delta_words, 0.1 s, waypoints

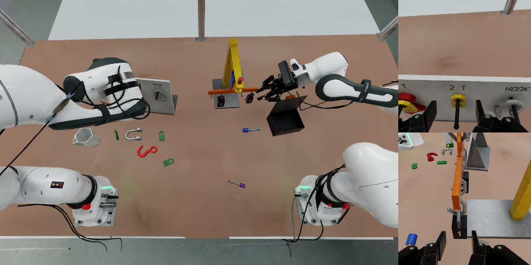R 293 793 503, -79 61 -7, -8 1 100, 41. L -313 685 486, 7 80 60, 100 -2 -9, 59. Camera 935, -1 93 36, 100 1 0

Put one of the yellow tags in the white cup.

R near 1 tipaway 0 open 1 L right 1 down 23 near 11 tipnear 4 tipleft 2 open 1
